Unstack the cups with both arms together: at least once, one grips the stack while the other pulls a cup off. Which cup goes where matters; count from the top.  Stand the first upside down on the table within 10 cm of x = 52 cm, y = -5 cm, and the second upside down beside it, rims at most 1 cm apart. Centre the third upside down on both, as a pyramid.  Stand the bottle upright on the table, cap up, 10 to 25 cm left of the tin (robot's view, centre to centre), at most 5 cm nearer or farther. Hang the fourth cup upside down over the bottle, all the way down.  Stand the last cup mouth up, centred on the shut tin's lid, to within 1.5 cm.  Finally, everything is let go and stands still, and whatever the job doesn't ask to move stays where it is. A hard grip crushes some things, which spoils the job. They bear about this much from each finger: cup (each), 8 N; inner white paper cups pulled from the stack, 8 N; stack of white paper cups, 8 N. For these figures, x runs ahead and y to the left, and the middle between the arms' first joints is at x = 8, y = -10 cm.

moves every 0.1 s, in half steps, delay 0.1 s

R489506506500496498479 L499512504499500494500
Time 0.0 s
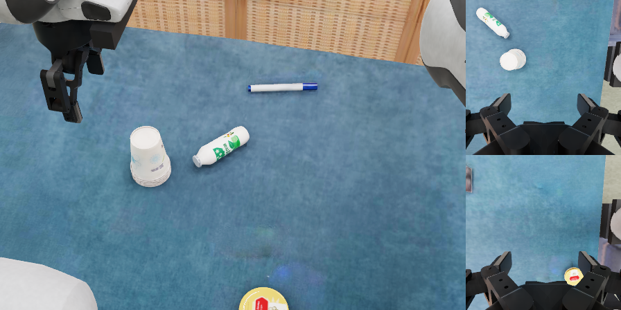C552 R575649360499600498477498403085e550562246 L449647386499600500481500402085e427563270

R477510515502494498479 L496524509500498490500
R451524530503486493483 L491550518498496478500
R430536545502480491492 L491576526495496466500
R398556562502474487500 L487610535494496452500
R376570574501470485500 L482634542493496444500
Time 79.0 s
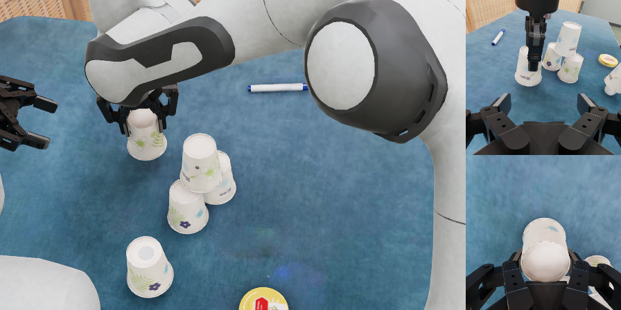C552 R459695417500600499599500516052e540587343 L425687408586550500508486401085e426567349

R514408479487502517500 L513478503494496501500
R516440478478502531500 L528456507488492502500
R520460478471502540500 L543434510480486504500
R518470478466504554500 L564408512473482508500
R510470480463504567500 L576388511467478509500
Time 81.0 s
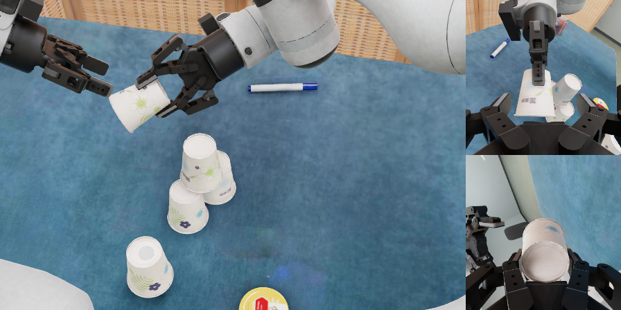C552 R464677414415532458545586475052e584609352 L452665413583556502527463411085e428556321

R497468495496498511500 L507502505
R499476496498498509500 L505502505
R502484498499498506500 L503504504
R502494498 L500504502
L498504502
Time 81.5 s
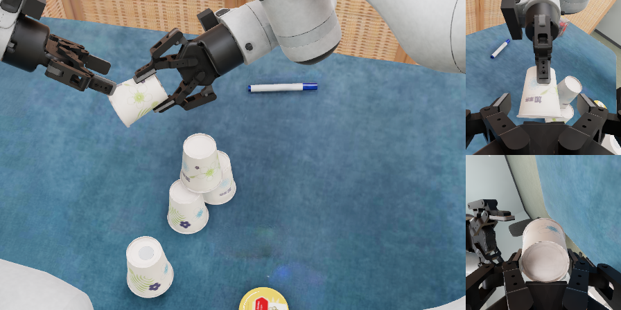C552 R464673414414528457541588475052e584609352 L453665413583555502528462412085e428556321

hold
hold
hold
hold
hold
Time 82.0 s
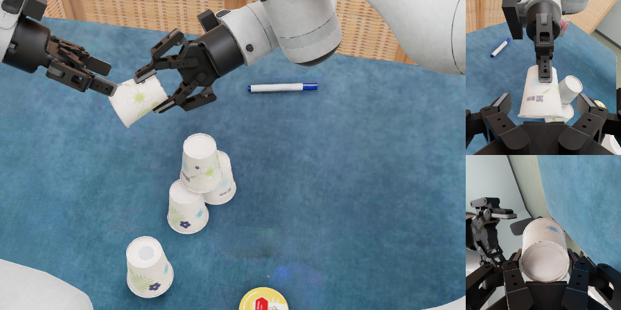C552 R463673414414527457540588475052e585610352 L453666413583555502528461412085e428556322

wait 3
L509510504
L518520507502504500500
L532532506
L544540505
L547542503
L547540501
L536532497
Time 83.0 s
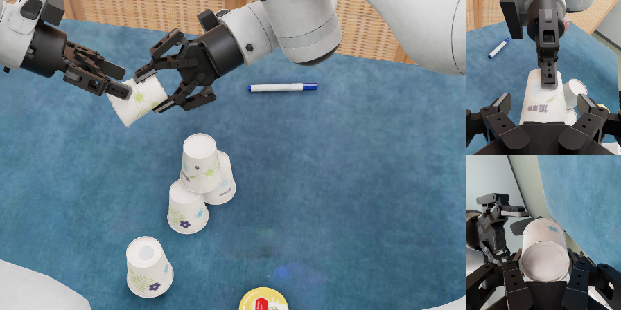C552 R463673414414527457540588475052e585610352 L460671415583555501528460412085e430557326

L525524495
L515516493504502499471
L509510492506502499471
L505508493506502499476
L505506493506502499485
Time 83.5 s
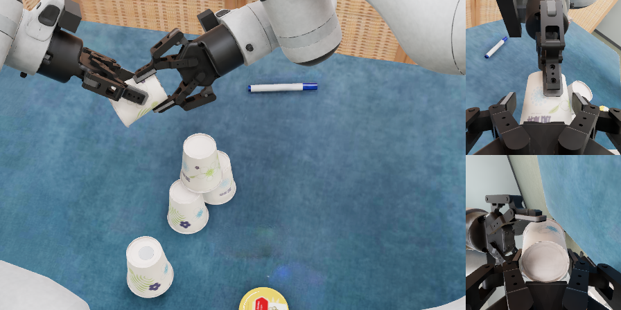C552 R463673414414527457540588475052e585610352 L463673415583555501527460412063e432558329

L502506491504502499494
L502506491
L498508490
L494508489
L485508489
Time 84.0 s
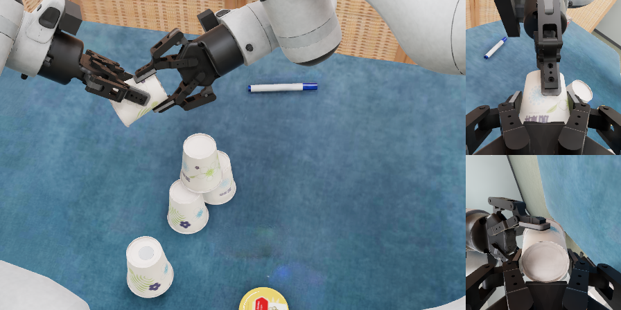C552 R463673414414527457540588475052e585610352 L463674414583555501527461412057e432558329

L477508488
L468508484
L460510482
L452512477
L445514472
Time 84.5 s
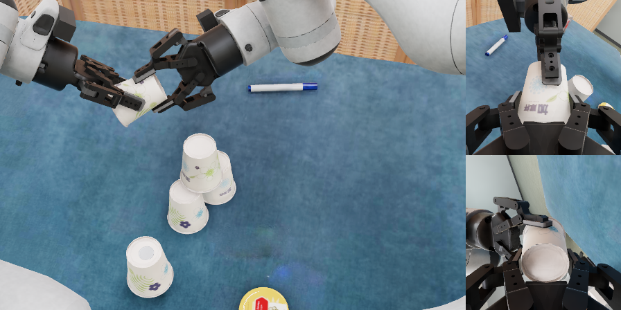C552 R463673413414527457540588475052e584610352 L460675413583555502527462412057e431558329

R511498504 L436520454496504501500
R516496507 L432520436494506501500
R525494511500500498533 L466514401483514508500
R531492512498500498533 L501508373474520513500
R542490514498500500530 L551496349463522528500
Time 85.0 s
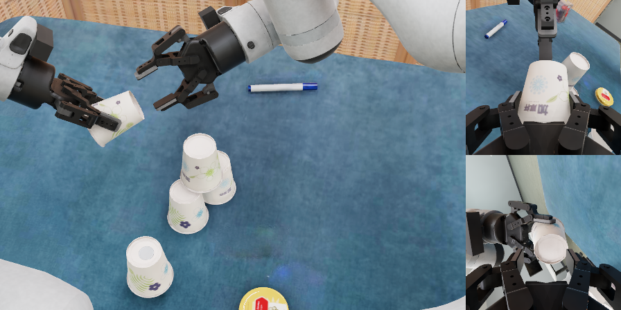C552 R465672415414528458541588475064e585609352 L451682402580559495526458413057e430557325

R548488517498500498521 L585488338456522544500
R551480528498502500512 L612484340457518560500
R551472541498506500500 L624482346459516572500
R544452565498514502500 L622488357464508583500
R536434587498522502500 L614496367467502590500
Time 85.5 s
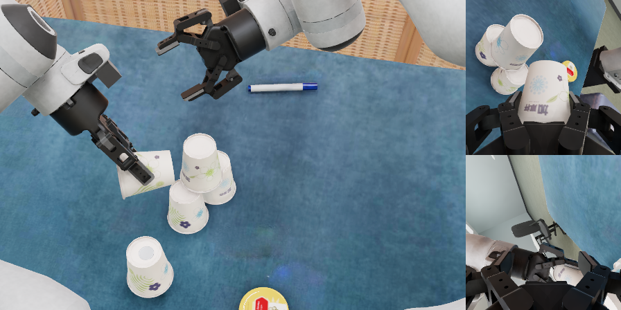C552 R474668422412528461539588475085e587608350 L471682374554576464530442424057e430555310

R523424593499526504500 L605504383470496596500
R512420591499528506500 L597512395473492597500
R503436575499524506500 L590518410471486600500
R496454560497520507500 L588520423469482600500
R493474536497514505500 L589528435465478601500
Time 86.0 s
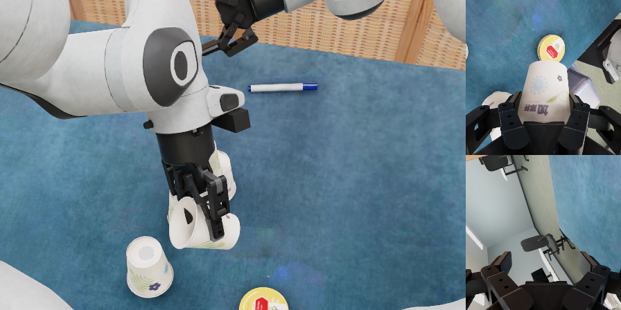C552 R479655437407527474534590472085e588606349 L493683351507586449564456436057e438555307

R490490522495510505500 L591538447462476604500
R489498515495506503500 L587552458463474599500
R488498511495506503500 L583564467464472595500
R490500510496506503500 L564578485470478575500
R490500510496506503500 L548586496477482560500
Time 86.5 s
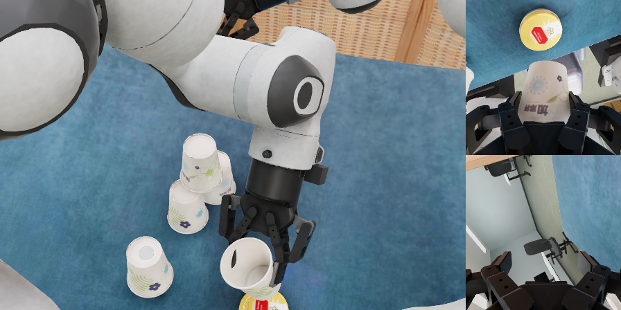C552 R479654439407527476533590471085e587605349 L509691338474567430588487455057e458562329

R491500508496504503500 L524576509486490542500
R495502503 L509562514491494528500
R496502503 L500540518498498519500
L496526521500500512500
L494516522504502509500
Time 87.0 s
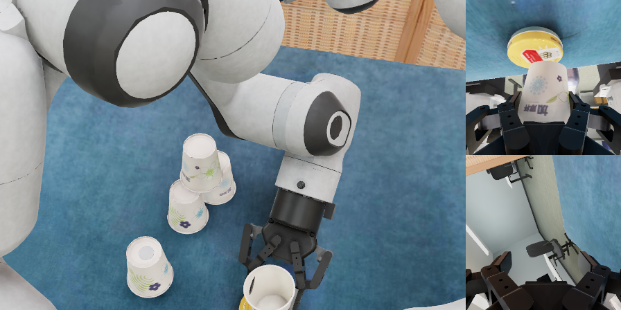C552 R478654439406526477532589469085e587605350 L513705337469557424592496460057e470573344

L494512522504502509500
L494508522506502509500
L494504522506502507500
L494502520506502507500
L494502520506502507500
